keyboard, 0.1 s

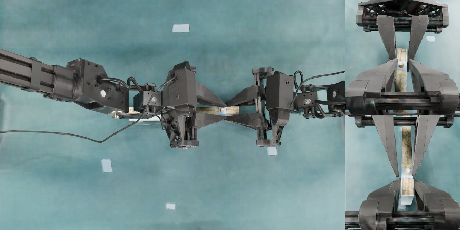R 109 766 173, -91 42 -1, -1 1 100, 16. L 89 745 169, 89 45 2, 2 -1 -100, 15. Camera 809, 0 98 21, 100 0 0

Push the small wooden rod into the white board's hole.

R> x16 L> r3 s1 z6
